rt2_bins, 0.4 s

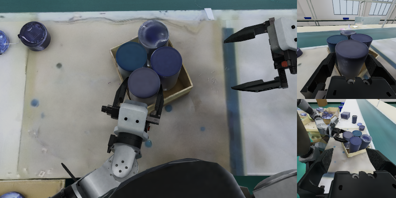R 217 -195 194, 23 88 -40, 96 -27 -3, 81. L 261 -42 100, 82 -54 -17, -55 -83 -1, 64. Camera 98 9 717, 21 -8 -97, -35 -94 0

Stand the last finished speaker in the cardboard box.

0 128 128 128 128 128 128 2 128 128 125 128 128 128 108
